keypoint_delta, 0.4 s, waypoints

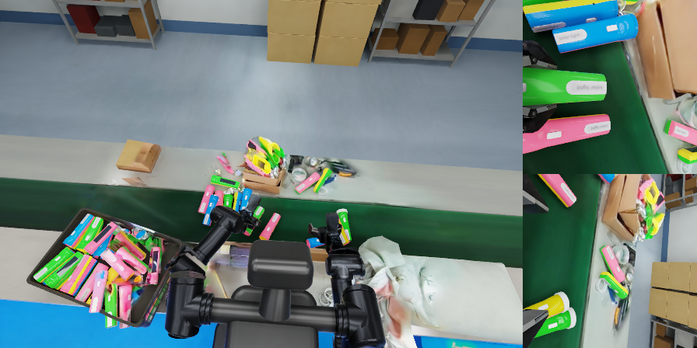R 302 1217 565, -6 58 81, 100 -2 8, 107. L -16 1322 628, 25 86 44, 88 -1 -48, 43. Camera 1388, 1 82 57, 100 -2 0

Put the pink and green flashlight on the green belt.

L502552502463502520538501479
